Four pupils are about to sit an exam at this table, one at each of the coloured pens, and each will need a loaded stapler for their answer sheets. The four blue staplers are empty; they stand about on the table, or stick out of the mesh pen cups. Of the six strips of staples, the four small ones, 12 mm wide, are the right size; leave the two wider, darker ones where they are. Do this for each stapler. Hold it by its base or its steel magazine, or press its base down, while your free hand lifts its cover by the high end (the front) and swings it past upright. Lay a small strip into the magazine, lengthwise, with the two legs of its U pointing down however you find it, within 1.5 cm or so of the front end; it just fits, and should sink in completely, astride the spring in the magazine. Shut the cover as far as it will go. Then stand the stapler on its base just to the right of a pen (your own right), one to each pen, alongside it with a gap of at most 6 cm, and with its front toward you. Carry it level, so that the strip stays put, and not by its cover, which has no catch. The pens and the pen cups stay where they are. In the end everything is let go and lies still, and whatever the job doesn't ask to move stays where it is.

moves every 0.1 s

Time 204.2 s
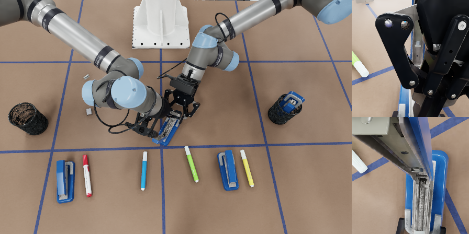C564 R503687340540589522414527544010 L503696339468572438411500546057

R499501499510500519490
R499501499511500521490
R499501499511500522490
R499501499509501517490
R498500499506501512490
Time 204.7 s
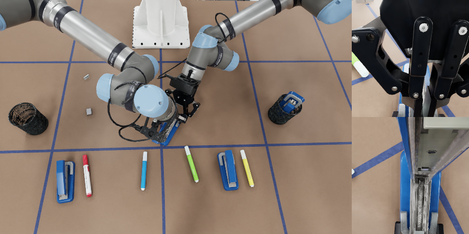C564 R503688340521592532411505545010 L503696339468572438411500546057

R498499499504501507490
R498499499502500503490
R498499498
R498500498
R498500498
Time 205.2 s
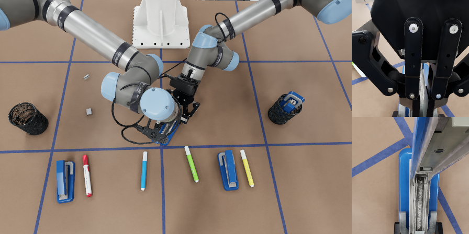C564 R503688340518592534411500545010 L503696339468572438411500546057

R498500498
R498500498
R498500498500500500514
R499500498500500500513
R499500498500500500513
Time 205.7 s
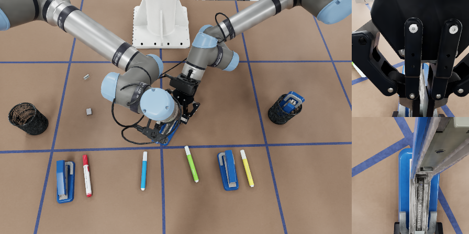C564 R503688340518592534411501545013 L503696339468572438411500546057

R499500498500500500513
R499499498500500500507
R499499498
R500499498
R500499498
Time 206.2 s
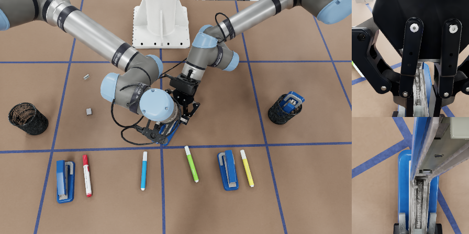C564 R503688340518592534411500545024 L503696339468572438411500546057

hold
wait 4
R500496500
R499491500
R497475496498500501480
R496459492497500502480
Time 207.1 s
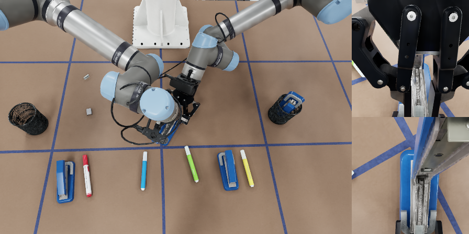C564 R503686339518592534411501545023 L503696339468572438411500546057

R488443480493501504480
R482431469489501506490
R473432450484501508493
R465438435479501511500
R456457419475500513500
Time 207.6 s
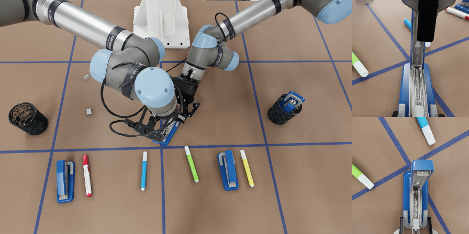C564 R497667328511597521411500546003 L503696339468572438411500546057

R451474408472500514500
R452494407474500513496
R453511409477500512514
R462528426483500509500
R470540443488500506500
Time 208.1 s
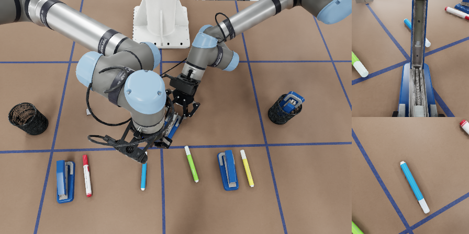C564 R485665303499600498411500546000 L503696339468572438411500546057

R482544464493500504500
R490545481496500502491
R500529500498500501486
R508515516500500500486
R517494532502500499486
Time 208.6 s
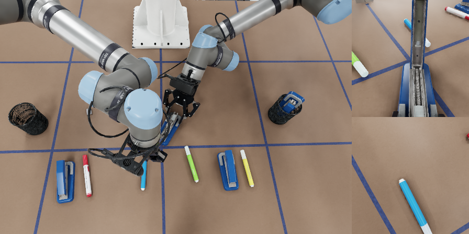C564 R481676296496600492411500546005 L503696339468572438411500546057

R522478544503500498500
R524473551506500497500
R526471555508500496500
R527478558510500495500
R528485560511500495496
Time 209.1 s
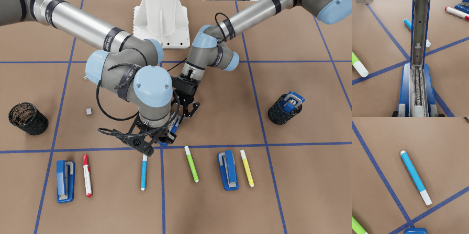C564 R488668310499600498411500546003 L503696339468572438411500546057

R529497561512500494514
R529506562512500494500
R529518559513500494500
R527528557513500494500
R524534550513499494491
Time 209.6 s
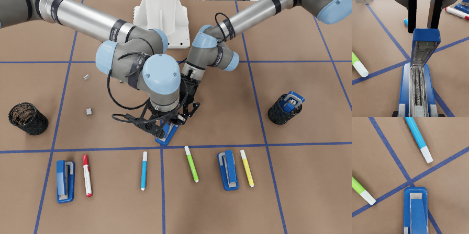C564 R497670327506599511411500546017 L503696339468572438411500546057

R520539544512500494486
R515537535510500495486
R512534528509500496486
R508527520506500497500
R505520514505500498500
